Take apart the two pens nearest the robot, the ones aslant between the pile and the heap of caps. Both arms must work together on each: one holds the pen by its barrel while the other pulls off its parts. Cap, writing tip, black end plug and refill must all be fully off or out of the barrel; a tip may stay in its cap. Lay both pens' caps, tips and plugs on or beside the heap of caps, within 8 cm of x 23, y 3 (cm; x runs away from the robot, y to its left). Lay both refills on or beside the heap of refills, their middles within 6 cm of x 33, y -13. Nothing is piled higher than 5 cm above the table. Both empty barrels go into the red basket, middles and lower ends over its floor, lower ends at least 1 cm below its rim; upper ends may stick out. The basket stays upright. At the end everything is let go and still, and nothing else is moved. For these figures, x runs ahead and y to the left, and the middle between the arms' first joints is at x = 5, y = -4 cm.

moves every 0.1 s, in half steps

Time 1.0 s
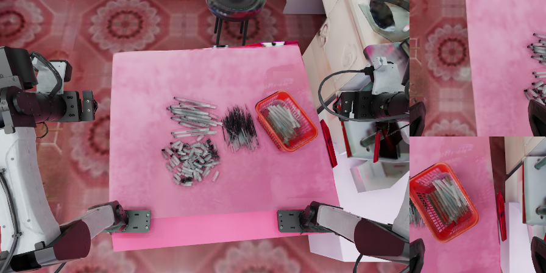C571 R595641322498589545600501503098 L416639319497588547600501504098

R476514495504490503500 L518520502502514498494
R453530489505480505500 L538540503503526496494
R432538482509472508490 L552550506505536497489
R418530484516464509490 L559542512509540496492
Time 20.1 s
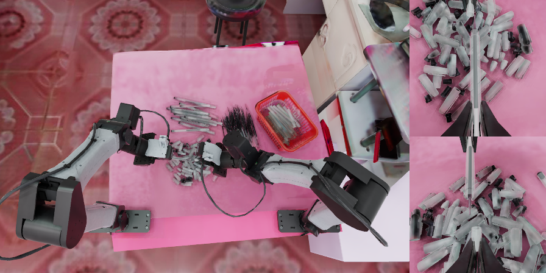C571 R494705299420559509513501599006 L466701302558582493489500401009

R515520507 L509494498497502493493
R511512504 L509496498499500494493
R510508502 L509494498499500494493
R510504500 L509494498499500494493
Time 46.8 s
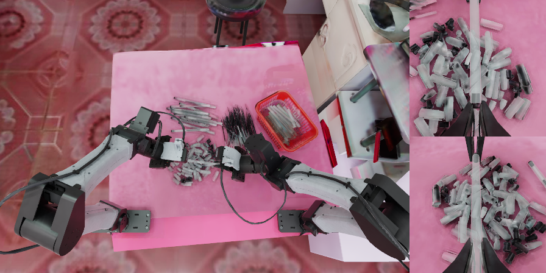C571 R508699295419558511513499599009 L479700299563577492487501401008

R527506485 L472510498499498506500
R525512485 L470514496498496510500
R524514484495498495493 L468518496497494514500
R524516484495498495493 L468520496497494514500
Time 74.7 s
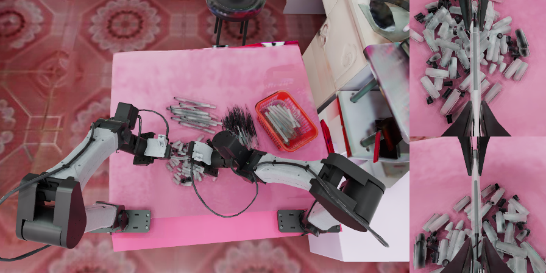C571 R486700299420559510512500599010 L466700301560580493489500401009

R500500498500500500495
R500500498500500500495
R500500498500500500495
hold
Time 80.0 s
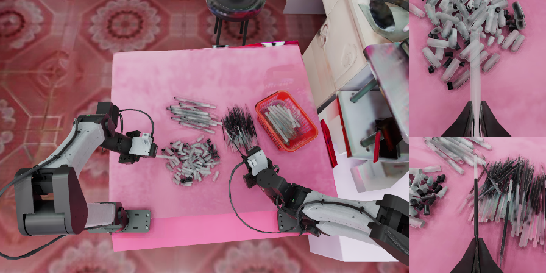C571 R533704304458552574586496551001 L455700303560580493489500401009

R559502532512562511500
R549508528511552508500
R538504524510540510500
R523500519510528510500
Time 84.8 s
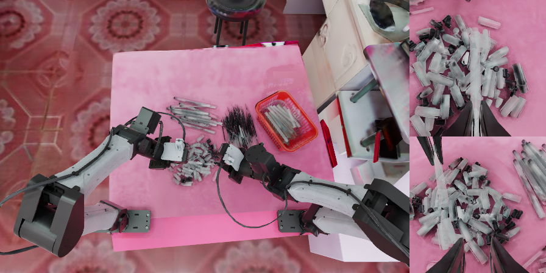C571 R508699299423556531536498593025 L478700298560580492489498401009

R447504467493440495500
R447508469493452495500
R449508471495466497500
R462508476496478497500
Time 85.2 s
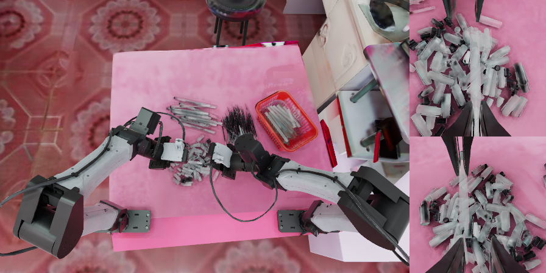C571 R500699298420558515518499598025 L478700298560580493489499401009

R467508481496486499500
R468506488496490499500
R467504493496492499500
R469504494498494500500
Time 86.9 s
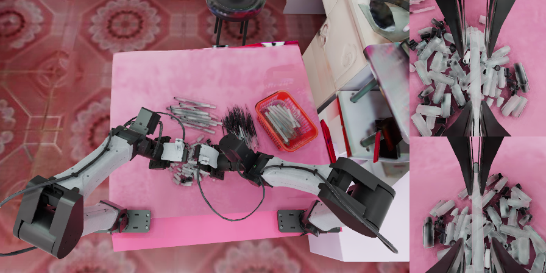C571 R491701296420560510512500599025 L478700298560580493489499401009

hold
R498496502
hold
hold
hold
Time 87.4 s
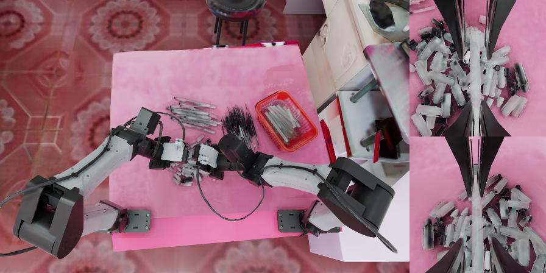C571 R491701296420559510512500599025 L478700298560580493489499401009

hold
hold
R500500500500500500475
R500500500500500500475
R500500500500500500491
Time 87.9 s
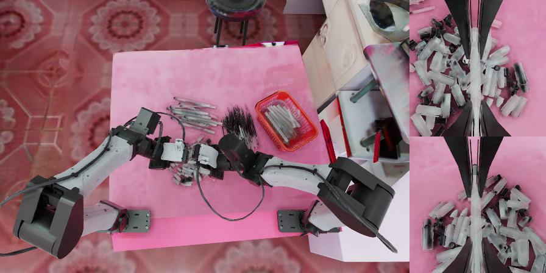C571 R491701296420559510512500599009 L478700298560580493489499401009

R500500498500500500492
R500500498500500500492
R500500498500500500492
L502500500500500500521
L502500500500500500521
L500500500500500500516
hold
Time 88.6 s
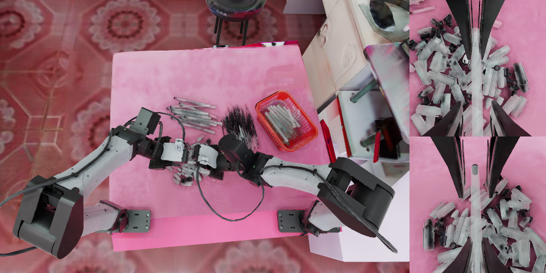C571 R491701296420559510512500599009 L478700298560580493489499401028

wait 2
R518500500 L500502500
R533500496 L500504500
R542500496 L500506502
R536496495 L500504502
R529496496 L502504502
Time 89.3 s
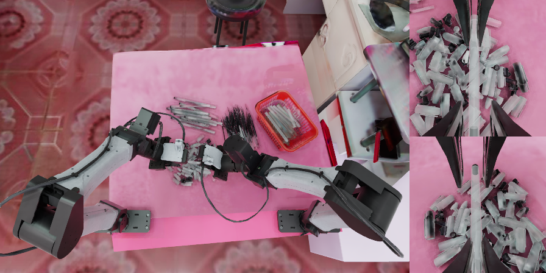C571 R494701296420559511514500599009 L478700298560580492489499401028

R528500491 L502506502
R533502490 L502506502
R533500490 L500506502
R531500490 L500506500
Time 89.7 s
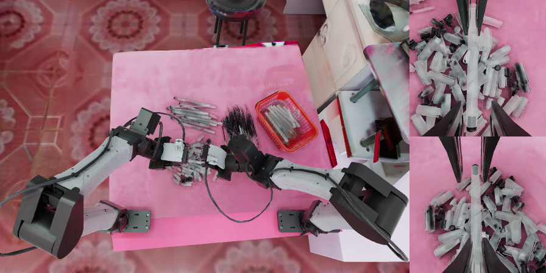C571 R497700296420558512514499599009 L478700298560580493489500401028

R531504488498494500492 L500506500
R529506485496494499492 L500506500
R525508487496494497492 L500506500
R517506487496494497492 L500506500
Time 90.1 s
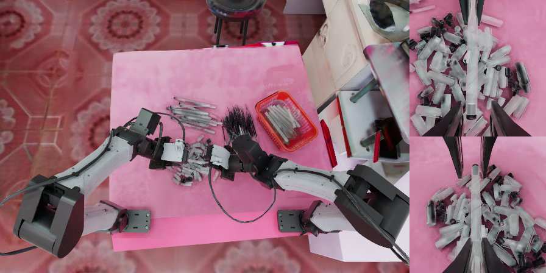C571 R499700296419558512514499599009 L478701298560580493489499401028

R514506489498494498492
R514506489498494498492
R514506489498494498492
R514506489496494497492
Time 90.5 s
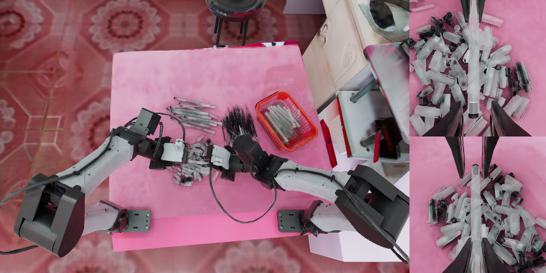C571 R500700295420558511513499599009 L478701298560580493489499401028

R512504492
R507504493
R503504495
R501504496
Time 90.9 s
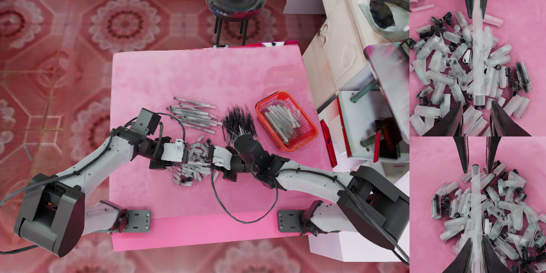C571 R501700295420559509511501599009 L478701298560580493489499401028

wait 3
L499502496
L497502493
L497502493
hold
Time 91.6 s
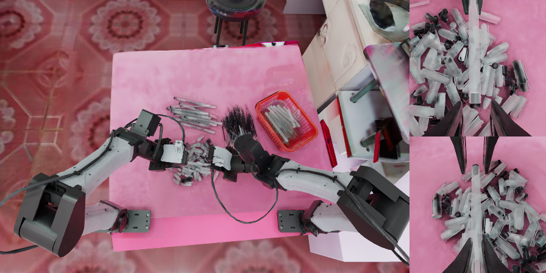C571 R501700294420559509511501599009 L478702297559580492489498401028

L502494502502500498480
L502494502502500498480
L502494502502500498490
L502494502
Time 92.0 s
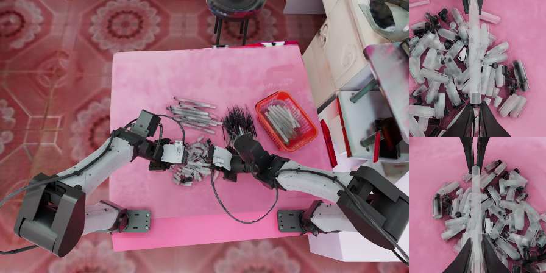C571 R501700294420559508511501599009 L478702297559580492489498401008

L502494502
L502494502
R508500502 L493494503
R514500501 L489496504
R518500500 L485496501
R523500498 L481498502
R527504497 L475502503
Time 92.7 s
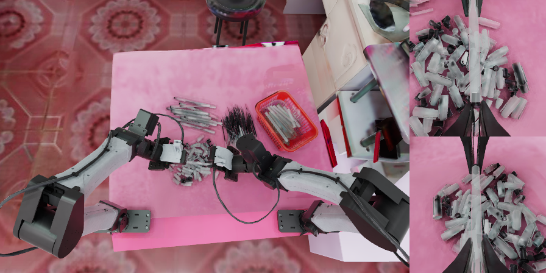C571 R502699295419557509511500599009 L478700298563577492488500401008

R532508494 L467506502
R528512493 L467510502500498510500
R522512494 L472512498498498510500
R507502495 L487508495499502506500
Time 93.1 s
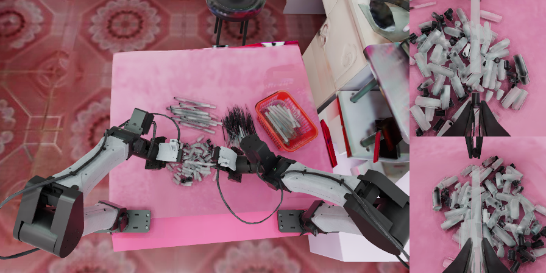C571 R505700294420559510512501599009 L475701298562578493489500401008

R505500495 L491506496
R505498497 L490506498
R505498497 L490506498
R503498496 L492504498
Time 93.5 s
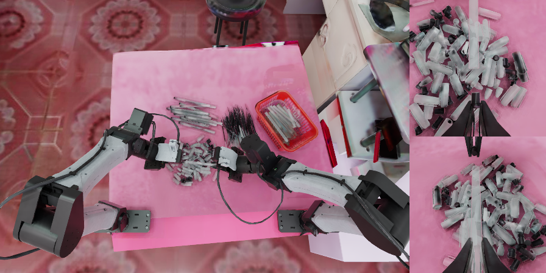C571 R505700294420559509512500599009 L474701298561579493489500401008

L496504499
hold
hold
hold
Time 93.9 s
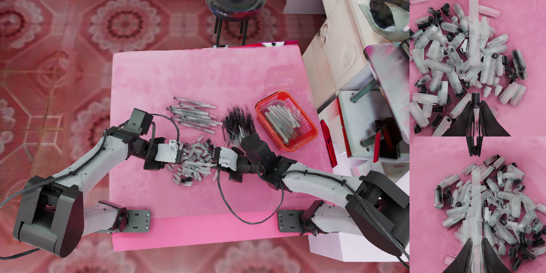C571 R506700294420559509511501599009 L474701298560579493488500401008

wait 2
R524488513500510500492
R546474525500520500492
R566464536500528500492 L508504500
R572464537498530498492 L517506497
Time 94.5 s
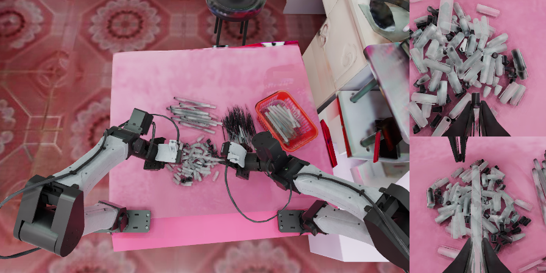C571 R512694298419557518520498598009 L474702298560579492489499401008

R575476535495530495492 L523510496
R577484532491532492492 L526512493
R580488530490532490492 L528516491
R580488530489532492492 L528516493
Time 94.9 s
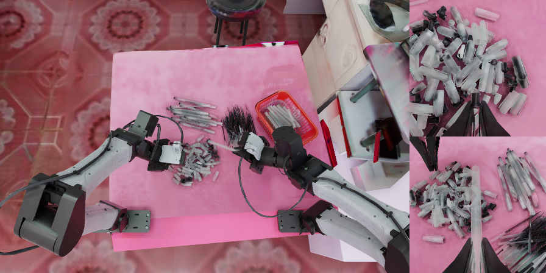C571 R524688304423556530536498593009 L477703297560580492488499401008

R581488534489534492492 L529516496
R578486538491534492492 L529516498
R574480537493530493492 L527514497
R573476541495530493492 L529514498
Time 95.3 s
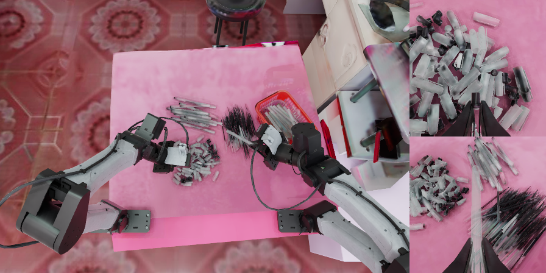C571 R538686310432560542553501585009 L481705296560580491488498401008

R575476543495532493492 L529514496
R569480540495528493492 L529514496
R571482541495528493492 L521510498
R575482543495530493492 L512506502
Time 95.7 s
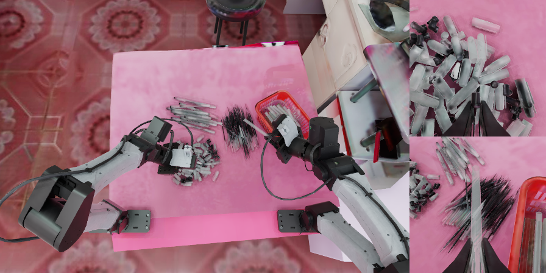C571 R550684316441563551567502575009 L484707295560580491488498401008

R573484543495528493492 L508504502
R573486543495530493492 L506504499502498500514
R575490543493530493492 L504504499502500500514
R571492543495530493492 L505504497500500500509
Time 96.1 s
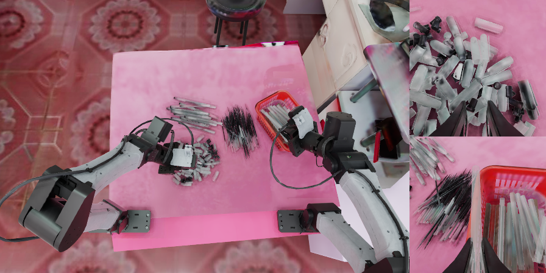C571 R562683322451565558578503563009 L485707296560580492489499401021

R566510540492526488492 L505502497
R556530536487522485492
R542550527483516482492 L485482501
R529560520483510480492 L471462504
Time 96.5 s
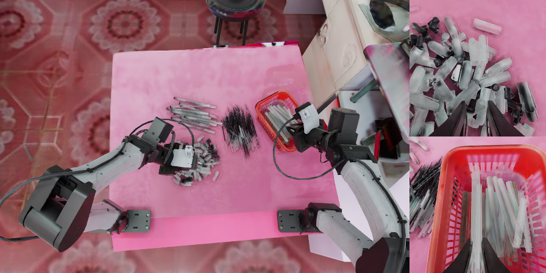C571 R569689325460572556584504555009 L484707295559580491489497401021

R519564516485506481492 L454438505
R513568515485504481492 L449416512
R510550512491502484492 L466430506505506495500
R506530509496502489492 L469438494501508496500
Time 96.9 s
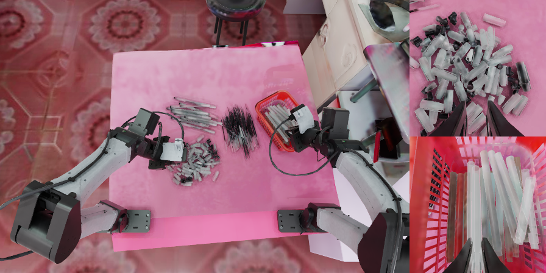C571 R571697326465579550585503553009 L477699298559581495492500400021

R506510511502502492492 L468444486497508495500
R504506511501502494492 L467438491497506495500
R505508507501502494492 L481446494500506492500
R503508507499502494492 L487450491500506492500
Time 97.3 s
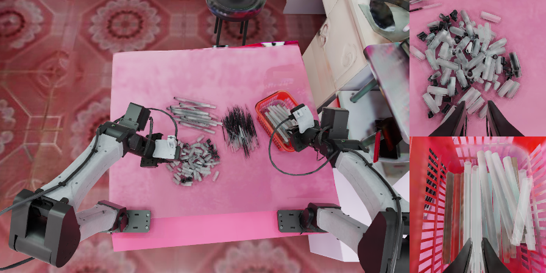C571 R571697326467579551585502553009 L472694299558581494491499400021

R503508505 L488456489497506493500
R502506502 L487454495500504492500
R502502502 L490454498502504492500
R501498504 L491458494502504492500
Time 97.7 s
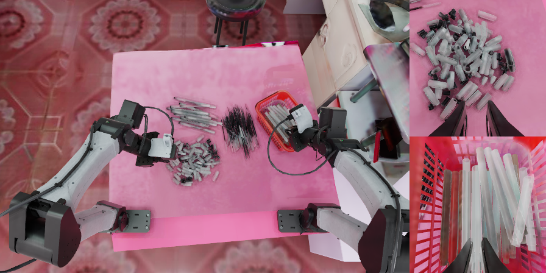C571 R571699327468580551585500553009 L470691299557582493490498401021

L493458495502504492500
L493458496502504490500
R502498502 L492458498502504490500
R502496502 L496462497502502490500
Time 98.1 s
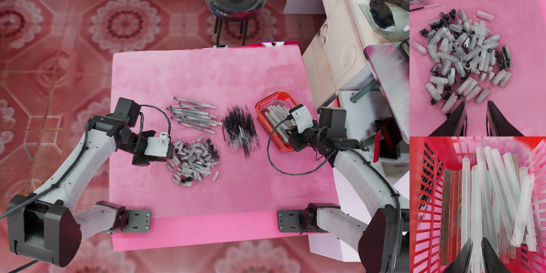C571 R571699327468580550585500553009 L468688299557582492490498401021

R502496502 L501468496502502492500
R502496502 L505472495502502492500
R502496502 L505472497504502493500
R502496502 L504472499504502491500
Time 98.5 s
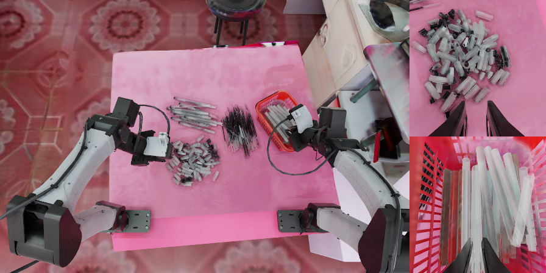C571 R571699327468580550585500553009 L467688298557581492489497401021

R502496502 L506472499504502491500
L504476499504502493500
L504486499
L500494498
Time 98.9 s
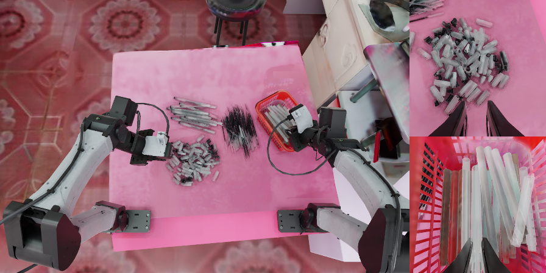C571 R571699327468580550585500553009 L468685298560580493488500401021

L500500498
hold
hold
hold
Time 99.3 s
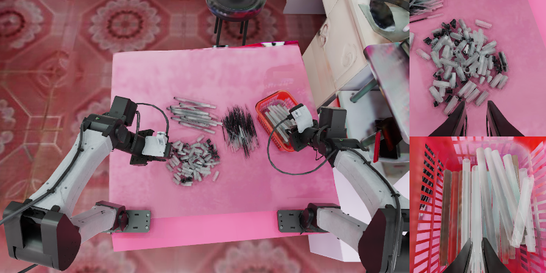C571 R571698327468580551585500553009 L468684298560579492488499401021

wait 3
R498500500500498500514
R498500500500498500509
R498500500500500500507
hold
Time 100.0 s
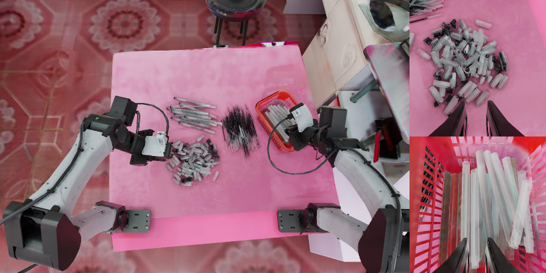C571 R571698327468580551585500553018 L468684298560579492488499401021

R500504498
R500504498
R500504498
R498476498
R500450498
R504412491
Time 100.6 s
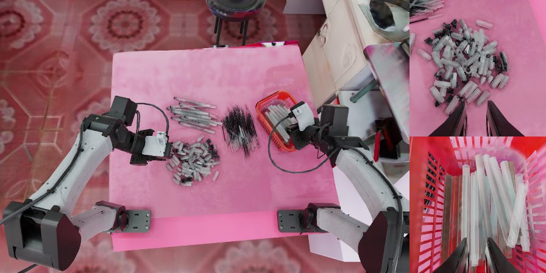C571 R571694328469580552585499553018 L468684298560579493488500401021

R510390480
R519392455
R525404434489498502500
R517450436485496503500
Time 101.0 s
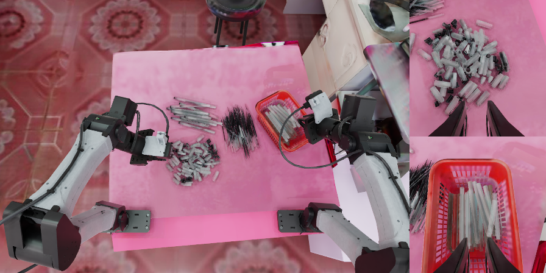C571 R576673326471577557586495550018 L468684298560579493488500401021

R500486449485494503500
R489512463485492505500
R489514475489492504500
R489508484493494505500
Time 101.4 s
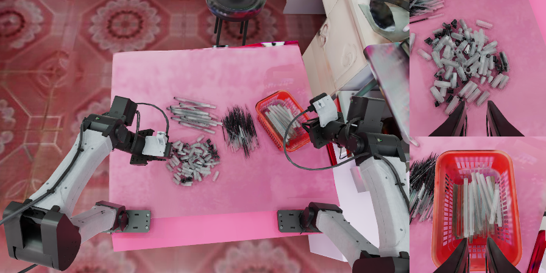C571 R576673322471579553586498551018 L468684298560579493488500401021

R490506488495494505500
R491504492497496504500
R495502495
R496502497
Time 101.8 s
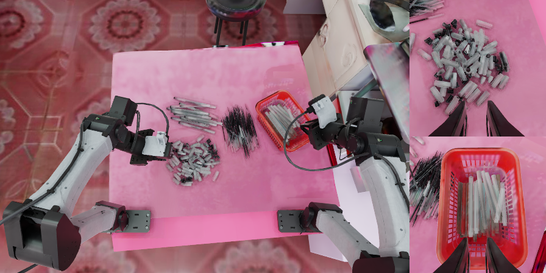C571 R575673321468580551585500553018 L468684298560579493488500401021

hold
hold
hold
hold
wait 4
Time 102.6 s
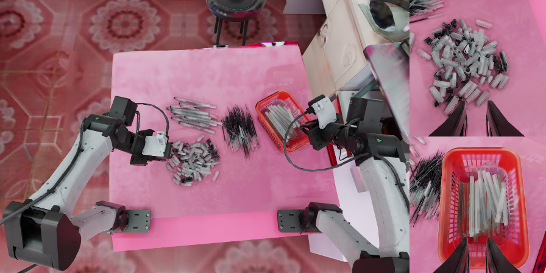C571 R575673321468580551585500553018 L468685298560579493488500401021

hold
hold
hold
hold
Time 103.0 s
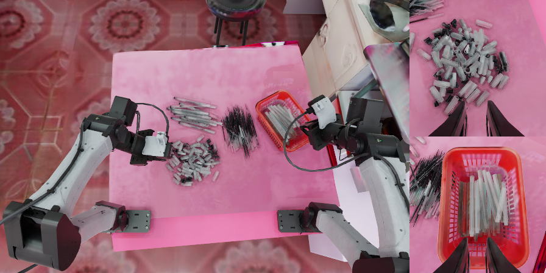C571 R575673321468580551585500553018 L468685298560579493488500401021

hold
hold
hold
hold
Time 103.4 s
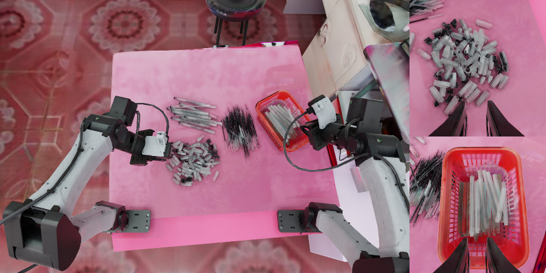C571 R575673321468580551585500553018 L468685298560579493488500401021

done
